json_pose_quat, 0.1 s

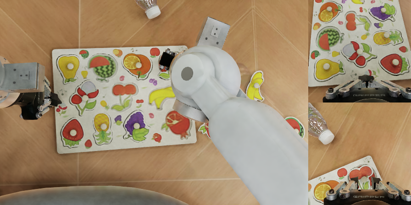R 510 -212 36, 32 -12 -94, -36 -93 -1, 25. L 427 34 18, -1 -42 -91, -100 2 0, 0. Camera 300 -4 846, 15 -19 -97, -3 -98 18
{"right": {"position": [0.510, -0.212, 0.036], "rotation": [0.028, 0.969, -0.178, 0.171], "gripper": 0.025}, "left": {"position": [0.427, 0.034, 0.018], "rotation": [0.155, 0.683, -0.697, 0.151], "gripper": 0.000}}

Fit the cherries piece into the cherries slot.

{"right": {"position": [0.509, -0.211, 0.026], "rotation": [0.028, 0.969, -0.179, 0.170], "gripper": 0.026}, "left": {"position": [0.426, 0.036, 0.015], "rotation": [0.155, 0.683, -0.697, 0.150]}}
